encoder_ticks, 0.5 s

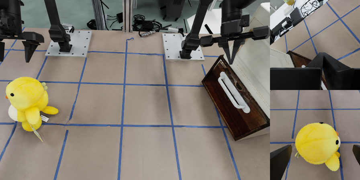R joints 1 71 73 -44 0 0, 353 -371 286, 74 1 -67, 2 -100 0, 86. L joints -5 74 86 -49 -8 31, 364 368 339, 79 8 -60, -29 -82 -49, 0. Camera 728 45 690, -55 2 -83, -3 100 4
2055,2853,2880,1542,2044,2044,86,1990,2891,3024,1486,1952,2403,0

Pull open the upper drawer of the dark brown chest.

2055,2853,2880,1542,2044,2044,86,2008,2948,3013,1398,1894,2566,0
